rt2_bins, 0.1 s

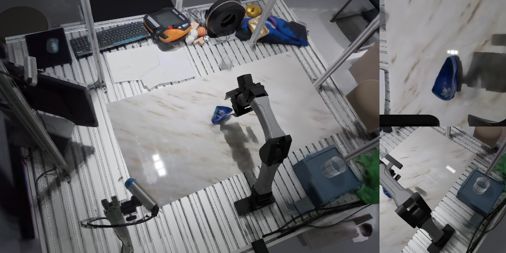R 448 -11 183, 32 -15 -93, -94 -11 -31, 74. Camera -87 587 1399, 36 -27 -89, -35 -93 14

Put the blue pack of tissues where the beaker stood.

1 128 128 128 128 128 128 0
